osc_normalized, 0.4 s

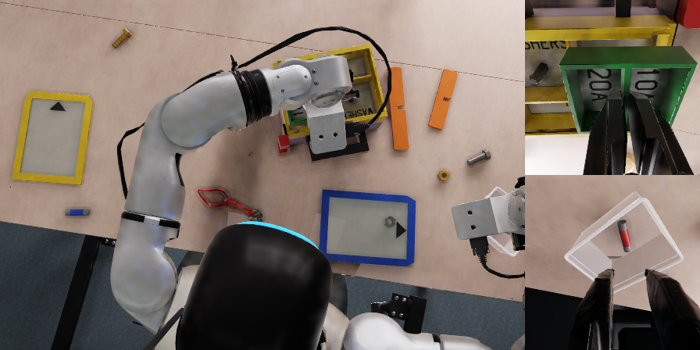R 252 -320 87, 7 -17 -98, 89 45 -2, 24. L 333 20 103, 11 9 -99, -47 88 2, 4. Camera 56 7 920, 17 6 -98, 30 -95 0

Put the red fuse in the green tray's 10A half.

[0.000, 0.000, 0.000, 0.000, 0.000, 0.000, 0.43, 0.006, -0.016, -0.019, -0.008, -0.012, -0.005, 1.00]
